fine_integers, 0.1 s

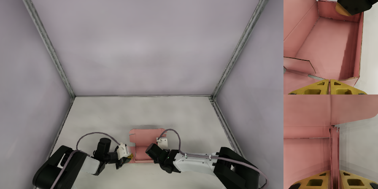R 269 -76 33, 61 -1 -79, 0 -100 1, 6. L 248 90 40, 24 -86 -45, -96 -27 0, 0. Camera -73 42 861, 70 -2 -71, -1 -100 1
26918,-7640,3308,29629,60,10018,641,24760,9029,3987,17816,-13541,10996,0

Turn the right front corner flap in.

26921,-7638,3286,29627,63,10019,372,25456,8692,3675,17894,-13426,10902,0
